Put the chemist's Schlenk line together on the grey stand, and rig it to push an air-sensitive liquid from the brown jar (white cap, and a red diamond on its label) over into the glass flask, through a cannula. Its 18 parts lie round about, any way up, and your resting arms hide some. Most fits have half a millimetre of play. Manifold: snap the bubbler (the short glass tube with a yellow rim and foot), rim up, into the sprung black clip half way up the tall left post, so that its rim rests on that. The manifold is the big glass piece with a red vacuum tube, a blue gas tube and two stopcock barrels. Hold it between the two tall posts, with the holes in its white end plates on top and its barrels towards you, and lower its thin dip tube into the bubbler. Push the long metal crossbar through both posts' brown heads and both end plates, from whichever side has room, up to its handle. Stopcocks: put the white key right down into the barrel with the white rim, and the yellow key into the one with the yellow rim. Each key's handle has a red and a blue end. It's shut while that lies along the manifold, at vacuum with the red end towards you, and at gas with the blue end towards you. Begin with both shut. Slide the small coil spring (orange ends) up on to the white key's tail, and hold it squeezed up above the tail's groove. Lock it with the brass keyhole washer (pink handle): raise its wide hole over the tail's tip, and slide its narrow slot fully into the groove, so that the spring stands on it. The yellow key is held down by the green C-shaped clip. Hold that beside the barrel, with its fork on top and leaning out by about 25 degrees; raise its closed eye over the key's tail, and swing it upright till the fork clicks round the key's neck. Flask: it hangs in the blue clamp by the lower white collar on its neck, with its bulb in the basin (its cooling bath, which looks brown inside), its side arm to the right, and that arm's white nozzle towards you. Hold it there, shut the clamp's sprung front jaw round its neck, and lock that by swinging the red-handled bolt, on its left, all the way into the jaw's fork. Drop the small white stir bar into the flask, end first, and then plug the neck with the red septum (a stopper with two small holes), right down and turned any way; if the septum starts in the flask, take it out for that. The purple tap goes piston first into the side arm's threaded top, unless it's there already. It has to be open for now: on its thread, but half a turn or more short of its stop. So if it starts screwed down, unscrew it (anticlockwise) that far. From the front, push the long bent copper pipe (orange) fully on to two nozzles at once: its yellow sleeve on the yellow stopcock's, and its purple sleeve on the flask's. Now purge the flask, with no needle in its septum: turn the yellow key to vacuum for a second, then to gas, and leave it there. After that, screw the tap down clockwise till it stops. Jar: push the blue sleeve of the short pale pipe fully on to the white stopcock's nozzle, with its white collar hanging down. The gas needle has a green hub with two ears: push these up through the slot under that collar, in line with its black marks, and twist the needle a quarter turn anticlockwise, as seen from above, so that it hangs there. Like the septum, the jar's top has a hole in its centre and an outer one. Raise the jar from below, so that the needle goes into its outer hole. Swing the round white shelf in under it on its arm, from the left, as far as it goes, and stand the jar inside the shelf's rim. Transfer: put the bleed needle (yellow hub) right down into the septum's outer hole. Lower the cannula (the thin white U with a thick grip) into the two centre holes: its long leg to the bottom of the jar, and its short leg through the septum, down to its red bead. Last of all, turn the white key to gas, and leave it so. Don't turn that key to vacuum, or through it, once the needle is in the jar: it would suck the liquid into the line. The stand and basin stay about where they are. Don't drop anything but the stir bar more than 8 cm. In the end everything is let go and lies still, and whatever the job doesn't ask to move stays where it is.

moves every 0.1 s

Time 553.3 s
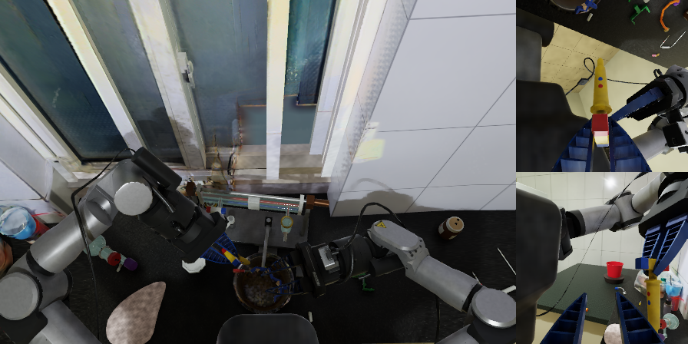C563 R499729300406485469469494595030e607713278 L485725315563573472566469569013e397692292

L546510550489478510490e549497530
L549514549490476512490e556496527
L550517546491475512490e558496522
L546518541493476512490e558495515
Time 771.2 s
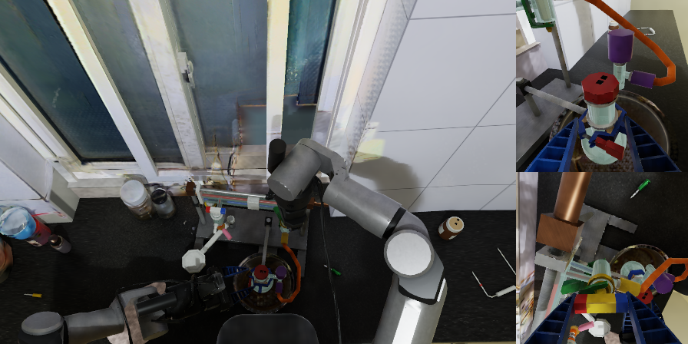C563 R514759348500600501525501403051e563681303 L490796318590526535536500407047e381737269

R502500500500544500490
R502500499500524499490
R502500499500505499490
R502500499
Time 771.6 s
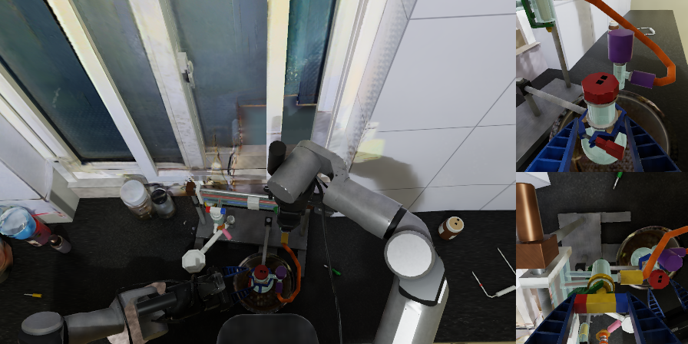C563 R514759348500600502487501401051e563680303 L490796318590526535536500407047e381737269

R502500499
R502500499
R502500499
R502500499
R502500499
hold
R502500499499500500515
R501500500500500500515
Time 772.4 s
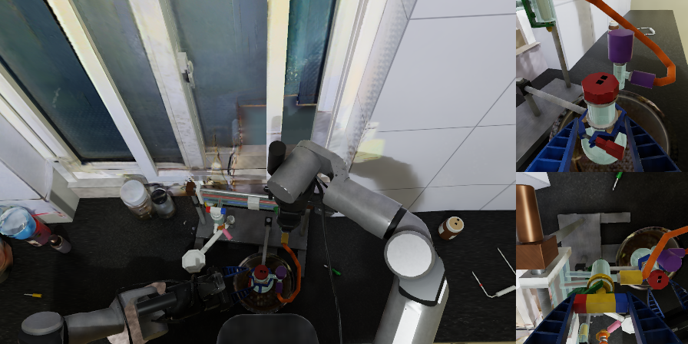C563 R514759348500600501487501401058e563679303 L490796318590526535536500407047e381737269

R501500500500500500512
hold
hold
hold
R500489502e498496499
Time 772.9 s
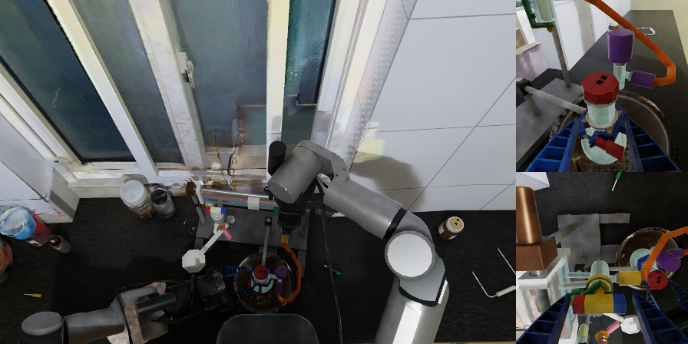C563 R514759347500600501487501401065e563679302 L490796318590526535536500407047e381737269

R500467501e495488496
R498460500e494486494
R497476501e497492497
R499493501
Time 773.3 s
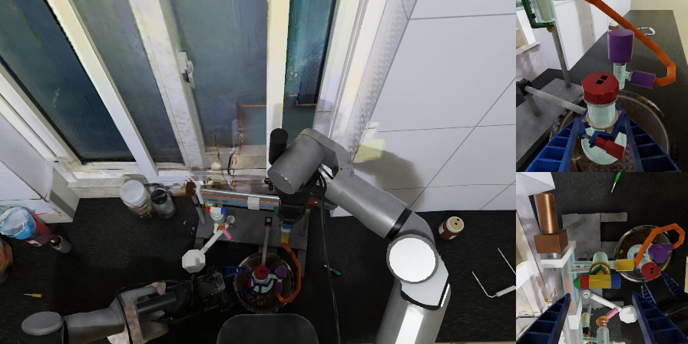C563 R514748347500600501487501401065e562676301 L490796318590526535536500407047e381737269

hold
hold
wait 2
R499500503502498500500e500500500
R499499512506493499500e501500500
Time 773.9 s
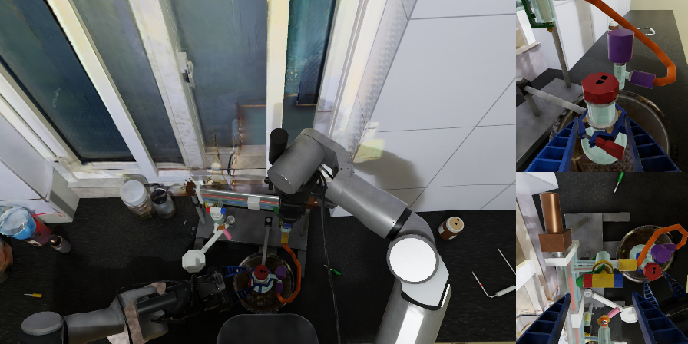C563 R514747349500600504490504401065e563675301 L490796318590526535536500407047e381737269

R497497524512486499500e502499499
R494494535518479498500e504498498
R491487542523473496500e505498497
R485478546526468494500e506497497
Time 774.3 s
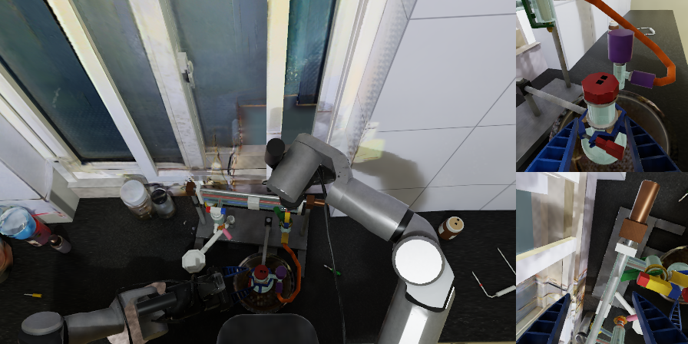C563 R511743366498594533525533409065e564675300 L490796318590526535536500407047e381737269

R478469547529464492500e506497496
R470461543531462490500e507497496
R463453536533461487500e507497496
R458448526533461485500e507497495
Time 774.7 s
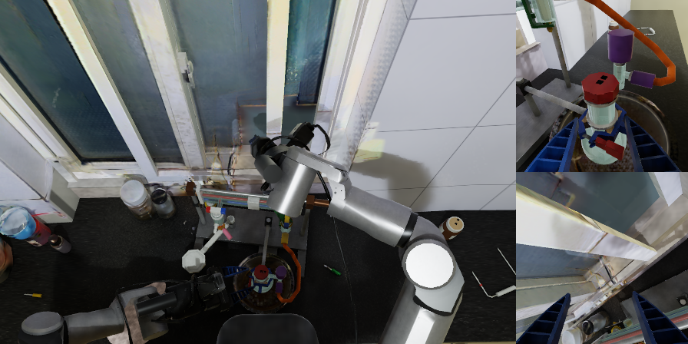C563 R498725383481570569572557461065e567674299 L490796318590526535536500407047e381737269

R455447514532463485500e507497495
R455449504531466485500e507497495
R458455495528471485500e506498496
R464462490524476487500e505498497
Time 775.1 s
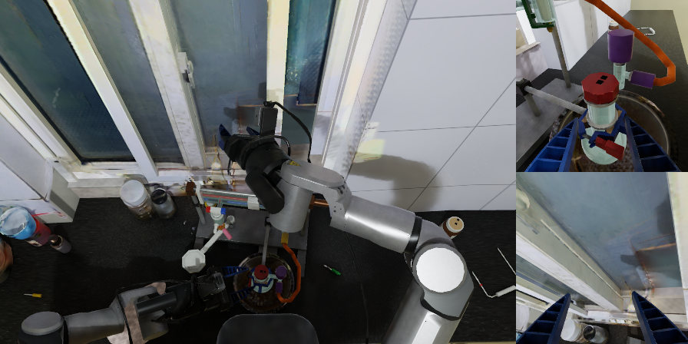C563 R480705385457542580587543524065e570673297 L490796318590526535536500407047e381737269

R472472489517482491500e504499497
R484484492510490495500e503499498
R494494496504496499500e501499499
R498499498
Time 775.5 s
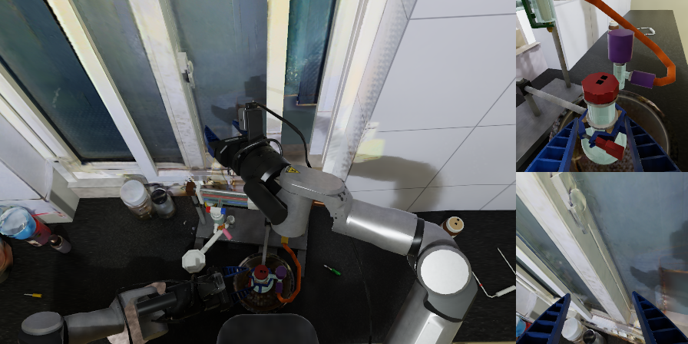C563 R474699382449534579585533541065e571673297 L490796318590526535536500407047e381737269

hold
hold
hold
R499500499501499499500e499499500
R496496500504497497500e500500500
